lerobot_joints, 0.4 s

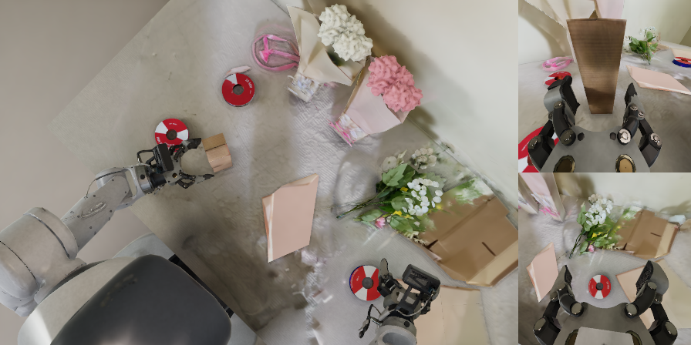R joints -88 -74 112 -118 -57 -25 65, 453 -330 203, 78 24 -58, 28 -96 -2, 121. L joints 114 -84 -97 -92 99 -31 36, 334 211 102, 88 -47 0, -47 -88 0, 85. Camera 276 -26 1368, 10 9 -99, 67 -74 0
{"right_j1.pos": -87.8, "right_j2.pos": -74.3, "right_j3.pos": 112.0, "right_j4.pos": -118.1, "right_j5.pos": -57.4, "right_j6.pos": -24.5, "right_j7.pos": 65.0, "right_grip.pos": 100, "left_j1.pos": 113.6, "left_j2.pos": -83.8, "left_j3.pos": -96.9, "left_j4.pos": -91.6, "left_j5.pos": 99.1, "left_j6.pos": -31.0, "left_j7.pos": 36.4, "left_grip.pos": 70}

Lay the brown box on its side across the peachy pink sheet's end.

{"right_j1.pos": -87.8, "right_j2.pos": -74.3, "right_j3.pos": 112.0, "right_j4.pos": -118.1, "right_j5.pos": -57.4, "right_j6.pos": -24.5, "right_j7.pos": 65.0, "right_grip.pos": 100, "left_j1.pos": 111.2, "left_j2.pos": -84.7, "left_j3.pos": -96.2, "left_j4.pos": -90.3, "left_j5.pos": 99.3, "left_j6.pos": -30.4, "left_j7.pos": 35.1, "left_grip.pos": 60}
